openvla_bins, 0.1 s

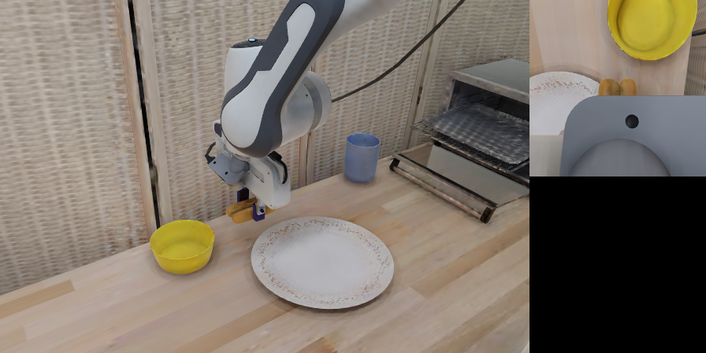R -26 55 836, -3 87 49, -53 -43 73, 45. Camera 566, 1 -87 -50

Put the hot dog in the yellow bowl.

122 129 127 128 128 128 126
